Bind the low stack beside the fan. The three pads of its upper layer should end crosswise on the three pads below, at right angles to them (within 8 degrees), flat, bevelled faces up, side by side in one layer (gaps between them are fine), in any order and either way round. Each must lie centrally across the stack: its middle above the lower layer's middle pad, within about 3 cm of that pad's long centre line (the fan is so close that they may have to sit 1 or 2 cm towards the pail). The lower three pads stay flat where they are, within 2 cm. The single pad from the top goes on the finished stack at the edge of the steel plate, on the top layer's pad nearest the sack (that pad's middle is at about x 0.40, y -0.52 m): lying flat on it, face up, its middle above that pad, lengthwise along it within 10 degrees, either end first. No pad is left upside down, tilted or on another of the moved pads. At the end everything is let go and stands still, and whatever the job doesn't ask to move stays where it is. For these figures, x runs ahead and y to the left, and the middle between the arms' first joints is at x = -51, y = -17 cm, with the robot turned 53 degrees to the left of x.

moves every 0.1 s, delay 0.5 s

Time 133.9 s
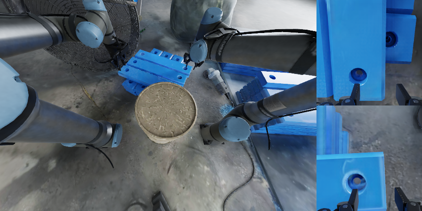C566 R561625387507599514591499458054 L434619377500600500458500409054

R499497499
R499497499
R500497498
R500497498
R500498498
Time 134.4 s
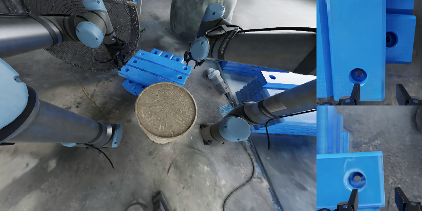C566 R561622386507599514591499458054 L434619377501600500458500409054

R500498499
R500498499
R500497499
R500498499
R500498499
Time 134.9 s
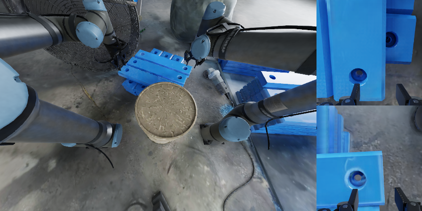C566 R560621386507599514591499458054 L434619377501600500458500409054

R500498498
R500497498
R500498498
hold
hold
